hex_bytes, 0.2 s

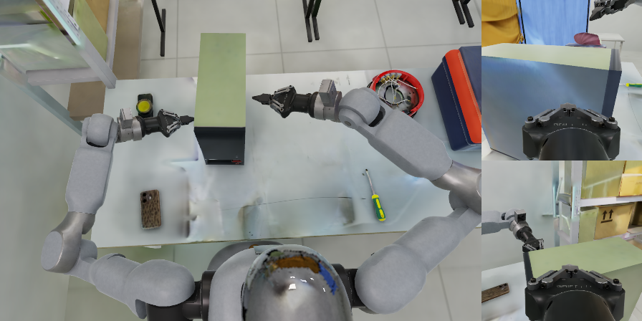R 32 803 458, -87 37 33, 35 0 94, 0. L -165 944 461, 89 34 32, 33 1 -94, 0. Camera 1228, -1 95 31, 100 1 0

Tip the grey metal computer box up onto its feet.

7FE80F7CB805804804FFF7C47CE7BF800800800FFF
